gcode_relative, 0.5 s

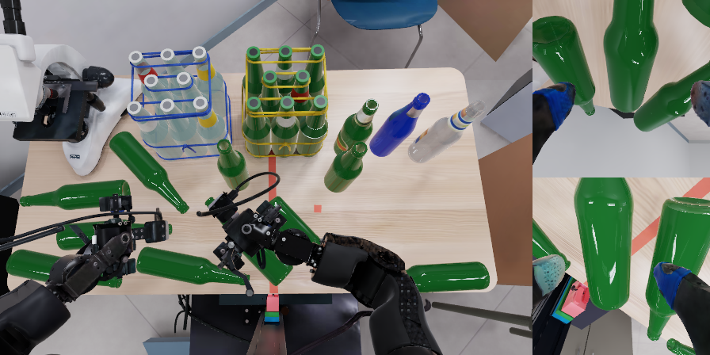R 211 45 116, 2 3 -100, 70 -71 -1, 77. L 225 339 115, 13 38 -92, -98 -7 -17, 91. Camera 155 -4 873, 25 2 -97, -1 -100 -2

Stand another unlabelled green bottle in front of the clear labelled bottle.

T1 G91 G1 X-1.9 Y2.4 Z-10.0 A-1.1 B0.8 C-0.1 S77.4
T2 G91 G1 X0.6 Y10.3 Z-12.8 A1.5 B0.5 C-0.1 S92.8
